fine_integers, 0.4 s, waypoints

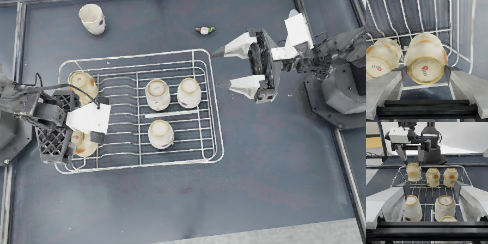R 3 -109 233, 1 100 -1, 100 -1 0, 62. L -71 231 122, -1 -3 -100, -99 16 0, 51. Camera -298 -9 794, 33 -2 -94, -11 -99 -2
267,-10916,23301,-12191,-12104,-12093,6203,-7075,23079,12163,20215,-23689,318,5147

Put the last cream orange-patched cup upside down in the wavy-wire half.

287,-10915,23315,-12197,-12091,-12103,6182,-6938,23522,10501,20470,-23998,23,1148
